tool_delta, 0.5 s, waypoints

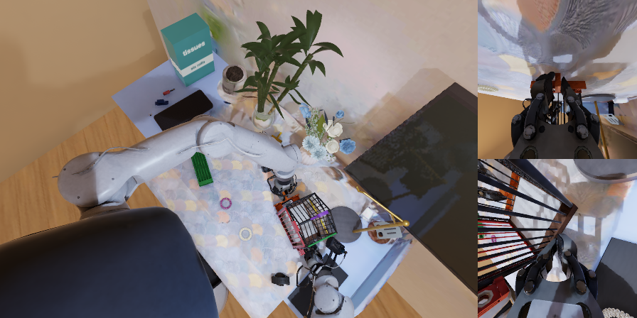R 278 1003 17, -5 70 71, 74 50 -44, 0. L 195 1000 223, 13 93 -33, 92 2 40, 11. Camera 1020, 0 93 36, 100 0 0

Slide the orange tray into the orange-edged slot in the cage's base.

R500500500 L478501506500499500489
